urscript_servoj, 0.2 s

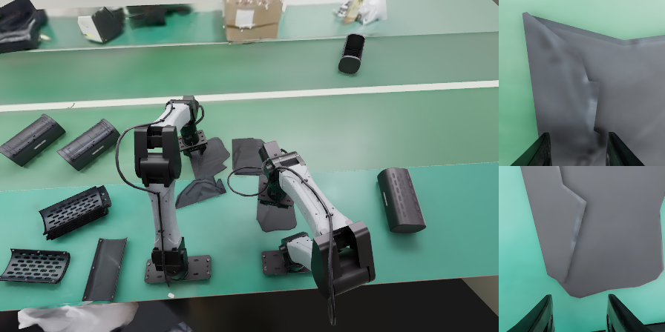R joints 15 65 46 -68 -3 30, 164 -126 93, 4 6 -100, -25 -97 -7, 37. L joints -5 127 99 -63 0 -23, 420 143 24, -1 1 -100, 31 -95 -1, 38. Camera -155 -34 854, 52 -3 -85, -6 -100 0
servoj([0.2698, 1.1364, 0.8031, -1.1850, -0.0477, 0.5255]) # right
rq_move(159) # right
servoj([-0.0941, 2.2200, 1.7343, -1.0952, -0.0085, -0.4043]) # left
rq_move(156) # left

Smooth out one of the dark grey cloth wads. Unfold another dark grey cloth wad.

servoj([0.3535, 1.1691, 0.8235, -1.1397, 0.0465, 0.7624]) # right
rq_move(156) # right
